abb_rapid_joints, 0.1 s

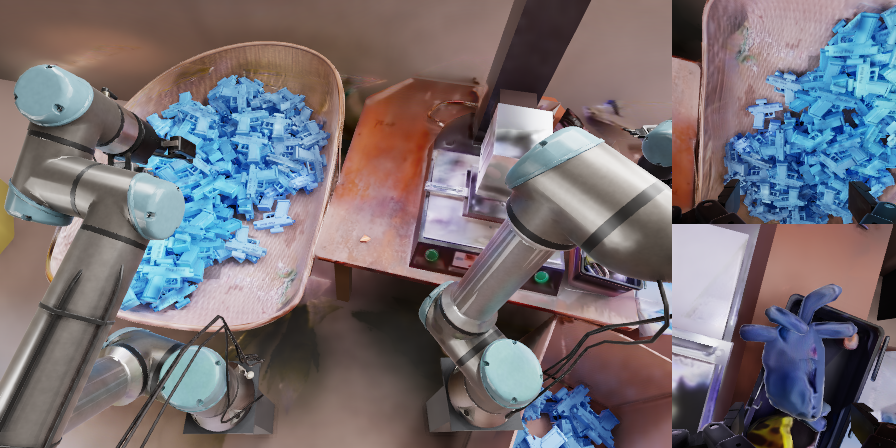R joints 33 -79 96 -108 -90 123, 414 -699 662, 0 0 -100, 1 -100 0, 87. L joints 72 -126 111 -102 -83 -16, 376 357 889, 47 -2 -88, 2 100 -2, 87. Camera -160 9 1461, 54 2 -84, -1 -100 -3
T_ROB_R: MoveAbsJ [32.7,-78.5,96.4,-107.6,-89.7,122.6], vmax, fine, tool0;
T_ROB_R: g_MoveTo 87.2;
T_ROB_L: MoveAbsJ [72.0,-125.8,110.9,-102.4,-82.8,-15.6], vmax, fine, tool0;
T_ROB_L: g_MoveTo 87.3;

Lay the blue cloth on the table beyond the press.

T_ROB_R: MoveAbsJ [33.2,-77.8,95.9,-107.8,-89.6,123.0], vmax, fine, tool0;
T_ROB_R: g_MoveTo 87.4;
